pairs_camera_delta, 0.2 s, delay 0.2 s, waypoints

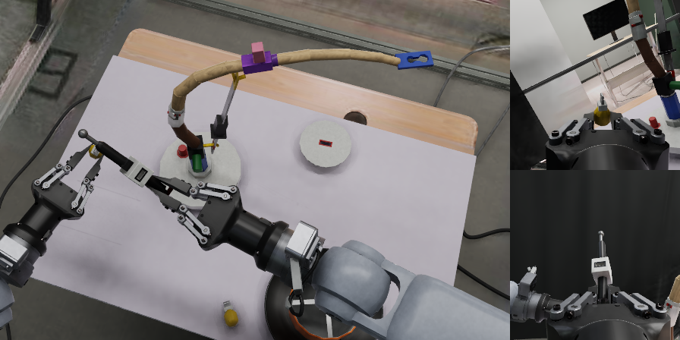R -137 19 727, -88 -44 19, 47 -84 27, 15. L -269 -30 900, 45 -75 48, 79 59 19, 23. Camera 983, 0 -39 -92

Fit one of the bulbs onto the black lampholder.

R: position x=+0 y=+0 z=+0 rotation rx=+0.2 ry=+0.5 rz=+0.2 grip=-15 | L: position x=+57 y=+13 z=-99 rotation rx=+12.6 ry=-10.9 rz=+8.2 grip=-23
